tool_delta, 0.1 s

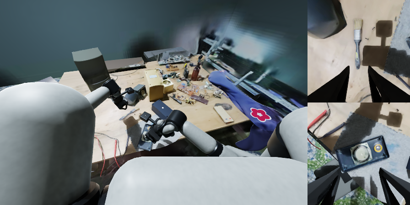R -11 548 299, -40 88 25, 54 1 84, 74. L -201 538 486, 13 97 22, 68 7 -73, 36. Base. Camera 655, 0 72 70, 100 0 0

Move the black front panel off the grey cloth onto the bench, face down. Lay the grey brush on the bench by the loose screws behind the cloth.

R500500500500500500499 L500500500 B506504498
